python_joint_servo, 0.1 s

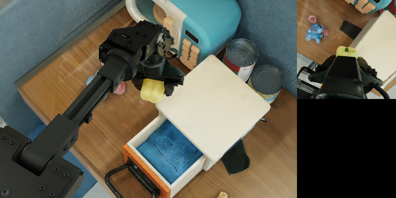R joints 17 8 9 -3 68 -19, 316 86 143, -2 -2 -100, 60 -80 1, 40. Camera 73 -166 847, 28 31 -91, 74 -67 0
arm.servo_j([0.305, 0.138, 0.156, -0.059, 1.184, -0.334])
arm.gripper.move(0.040)

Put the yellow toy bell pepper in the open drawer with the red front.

arm.servo_j([0.240, 0.057, 0.257, -0.063, 1.157, -0.250])
arm.gripper.move(0.033)
